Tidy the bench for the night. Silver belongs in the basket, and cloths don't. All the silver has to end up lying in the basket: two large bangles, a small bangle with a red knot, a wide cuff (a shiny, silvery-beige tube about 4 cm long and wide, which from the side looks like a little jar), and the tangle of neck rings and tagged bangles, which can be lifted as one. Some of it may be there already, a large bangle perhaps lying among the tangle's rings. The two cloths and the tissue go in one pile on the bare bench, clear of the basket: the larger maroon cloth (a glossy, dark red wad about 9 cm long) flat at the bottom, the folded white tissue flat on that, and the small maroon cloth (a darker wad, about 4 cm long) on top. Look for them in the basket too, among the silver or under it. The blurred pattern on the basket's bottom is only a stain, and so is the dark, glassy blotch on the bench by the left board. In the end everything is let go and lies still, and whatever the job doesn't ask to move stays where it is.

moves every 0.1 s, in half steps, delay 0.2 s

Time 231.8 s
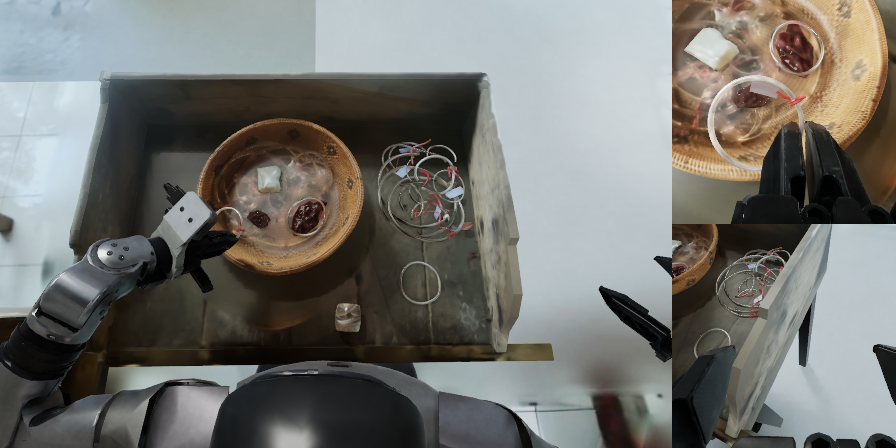C571 R586606274463555574591505542081e575598211 L462634292558572539563492423003e417600237

L535506540498502500498
L530518533492500501498
L528522530491502503498
L528528532486502510498
L529516549492502515498
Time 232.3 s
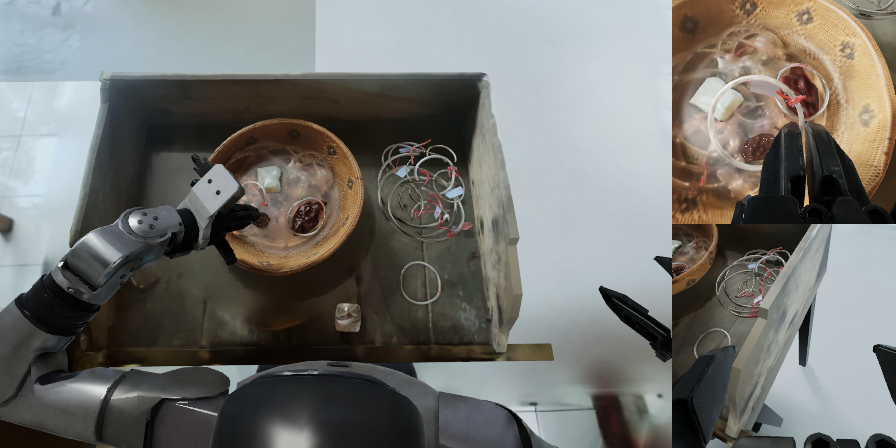C571 R586606274463556574591505542081e575598211 L472632302561569538558493419003e420598250

L534512560491500519498
L535510564491498519498
L523512552491496517498
L522514554493496519498
L531514561493496521498
